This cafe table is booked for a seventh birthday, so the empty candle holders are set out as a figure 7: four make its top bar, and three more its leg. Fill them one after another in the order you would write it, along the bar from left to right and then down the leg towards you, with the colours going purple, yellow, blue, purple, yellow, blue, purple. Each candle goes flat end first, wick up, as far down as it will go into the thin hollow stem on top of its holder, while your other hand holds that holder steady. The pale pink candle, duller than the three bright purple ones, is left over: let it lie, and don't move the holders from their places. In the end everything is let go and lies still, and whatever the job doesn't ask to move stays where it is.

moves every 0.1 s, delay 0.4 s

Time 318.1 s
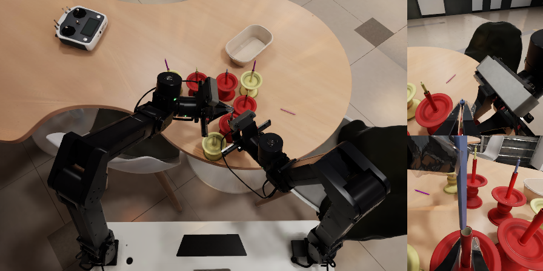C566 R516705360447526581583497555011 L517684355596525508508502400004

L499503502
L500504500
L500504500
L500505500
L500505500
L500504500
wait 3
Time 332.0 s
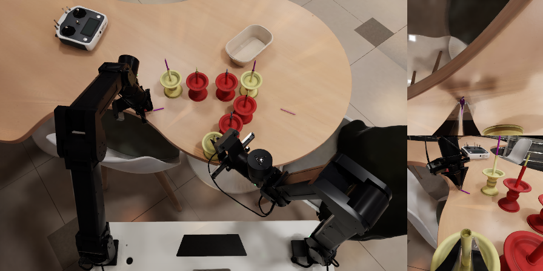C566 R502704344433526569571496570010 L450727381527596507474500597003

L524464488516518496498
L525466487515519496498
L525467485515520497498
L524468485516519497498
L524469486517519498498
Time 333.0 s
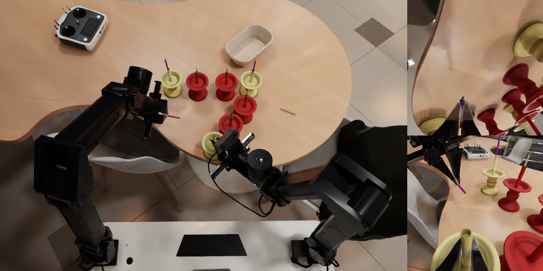C566 R502704344433526569571496570010 L468709366535590526523465591003

L519474489518516500498
L518475490519516501498
L518476491519516501498
L517476491519516502498
L516477491519515502498
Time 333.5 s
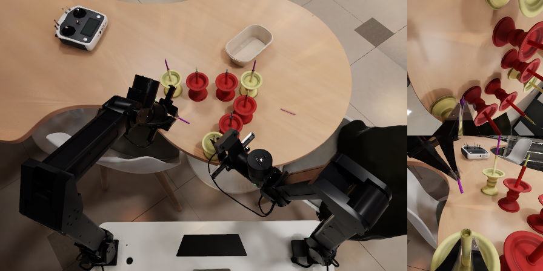C566 R502704344433526569571496570010 L478699359543583535545447572003

L515477491520515502498
L515478492520515502498
L515478493520514503498
L515479493521514503498
L514480493521514503498
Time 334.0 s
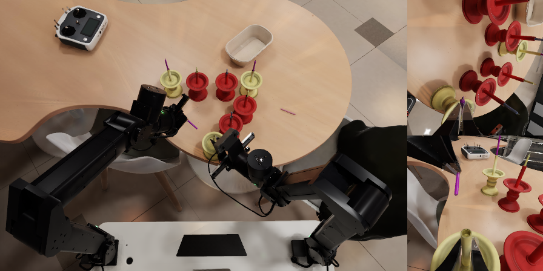C566 R502704344433526569571496570010 L486692354548575545562435544003

L513480494521513503498
L512480495521513504498
L512481495522513504498
L511482495522512504498
L511482495522512504498
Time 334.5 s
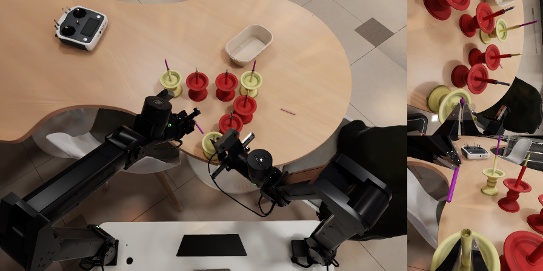C566 R502704344433526569571496570010 L491688349553567552572432515003

L511482496523511504498
L511482496523511505498
L510483496523510505498
L509483497523510505498
L509485497523510505498
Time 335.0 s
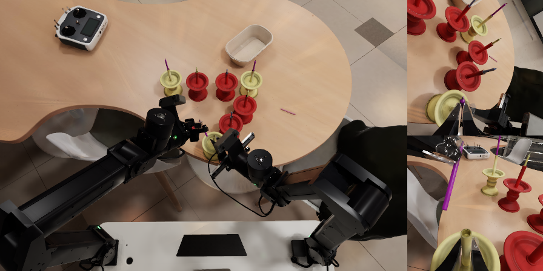C566 R502704344433526569571496570010 L496685345558556559578441480003

L509485496524510505498
L509485496524509505498
L509485497525508505498
L508487497524508505498
L508489497523508505498
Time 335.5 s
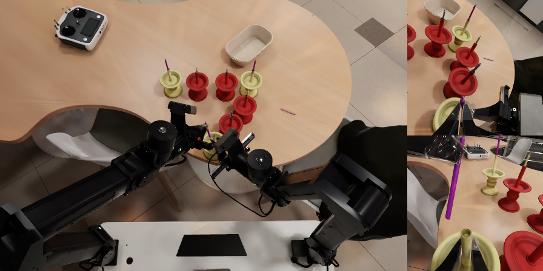C566 R502704344433526569571496570010 L500684342562545565579460452003

L507492498521506505498
L507493498519505504498
L505492499515504502498
L503489500509503500498
L503488500505502499498
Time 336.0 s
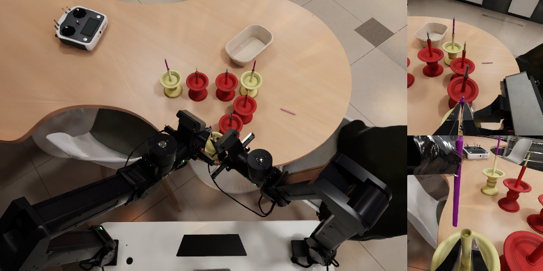C566 R502704344433526569571496570010 L503684340565532569575487435003

L503489500503502498498
L502489500503501498498
L503489500503502498498
L502491500502501498498
L502493500
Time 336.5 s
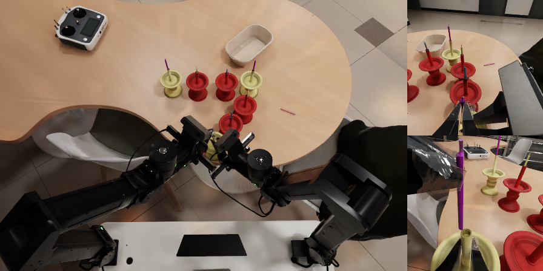C566 R502704344433526569571496570010 L504685340566527570573500431003

L501496500
hold
hold
hold
L501502500
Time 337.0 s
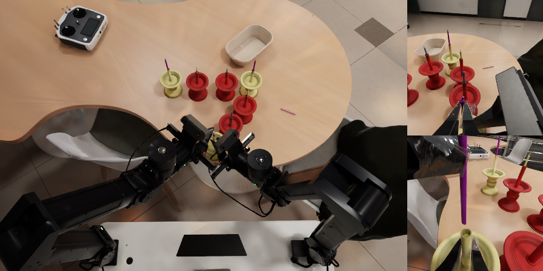C566 R502704344433526569571496570010 L504683340567525570572500430003

L502505500
L502507500
L501508500
L499507499
L499505499
L499505499
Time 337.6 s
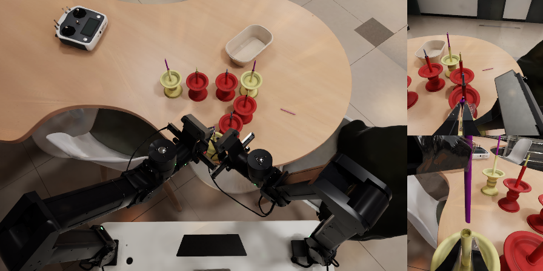C566 R502704344433526569571496570010 L505683340568523570572500430003

L500504500
L500504500
L499503500
L499502500
hold
hold
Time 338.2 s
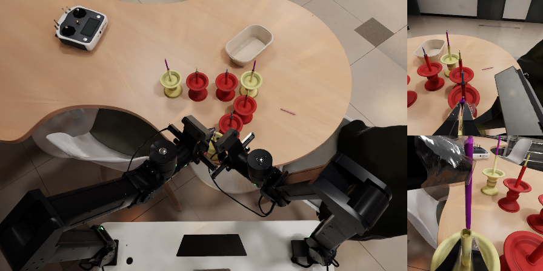C566 R502704344433526569571496570010 L505684340568523570572500430003

hold
L500501500
L500502500
L500504500
L500504500
L500505500
L500506500
L500504500
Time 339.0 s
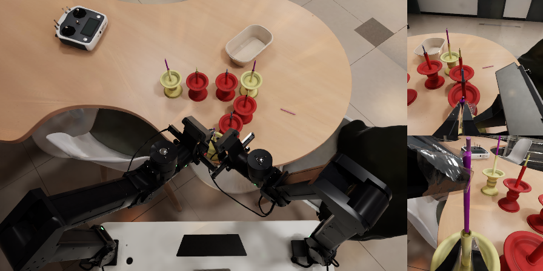C566 R502704344433526569571496570010 L505685340568524570572500430003

hold
hold
hold
L500500500500500500518
L500500500500500500518
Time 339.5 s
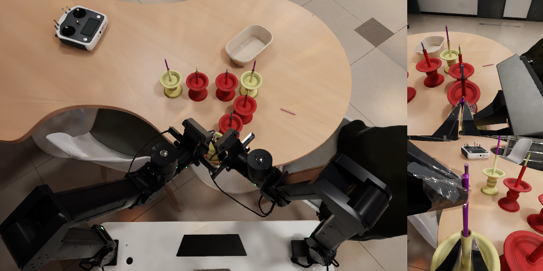C566 R502704344433526569571496570010 L505687340568524570572500430003

L500500500500500500513
hold
hold
hold
hold
hold
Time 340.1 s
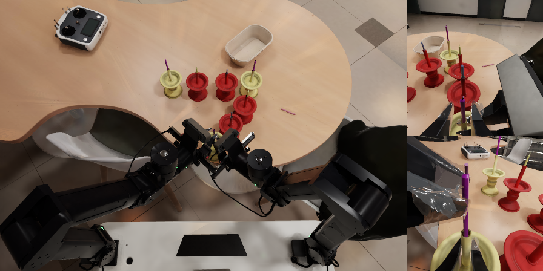C566 R502704344433526569571496570010 L505687340568524570572500430019

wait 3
R500499500500500500531 L494498494500500500521
R500499500500500500531 L488496489500501500521
R500500500500500500524 L481492484500500500513
R500502500500500500506 L479492480
R506499493 L478493478
R512496487 L478495478
R517493481499500499500 L480496480
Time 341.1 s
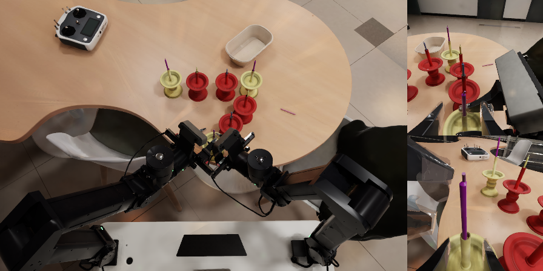C566 R502703344433525570571496570036 L502686337568523570572500430039

R518493480 L483498484
R513499486 L490501491
R511501488 L496504496
R512501487 L499504499
R512499487 L500502499
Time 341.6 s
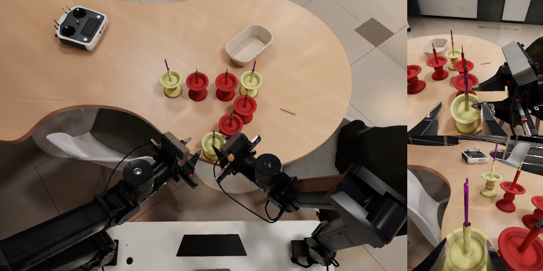C566 R506699339432523570571496570039 L492681327568522570572500430040

R510501490
R508502492
R506502493
R506503493
R506503493
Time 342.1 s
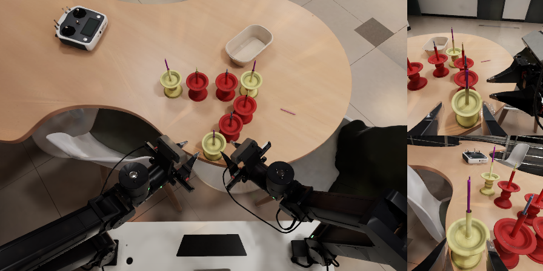C566 R512696334432523570571496570039 L491681325568523570572501430040

R506503494
R505503495
R504504497
R502505498
R501505499
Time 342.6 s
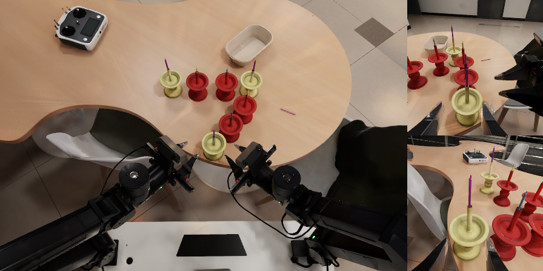C566 R515695331432524570571496570039 L491681325568524570572501430040

R501505499
R501505499
R501504499
R501503500
R500502500
hold
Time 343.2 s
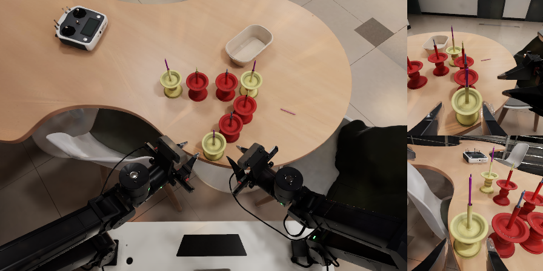C566 R516695330432524570571496570039 L491681325568524570572501430040

hold
hold
hold
hold
hold
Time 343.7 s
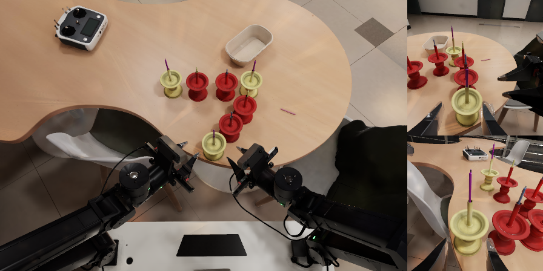C566 R516696330433526569571496570039 L491681325568524570572501430040

hold
hold
hold
hold
hold
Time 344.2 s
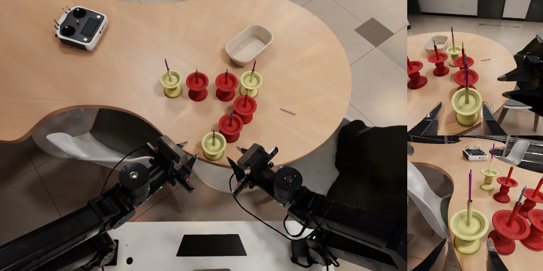C566 R516696330433526569571496570039 L491681325568524570572501430040

hold
hold
hold
hold
hold
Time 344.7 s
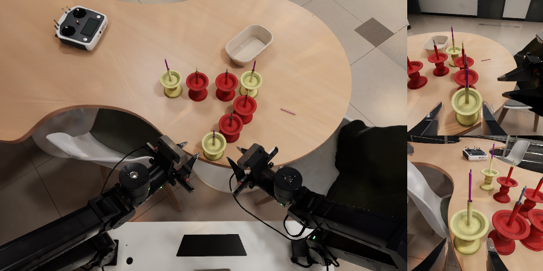C566 R516696330433526569571496570039 L491681325568524570572501430040

done
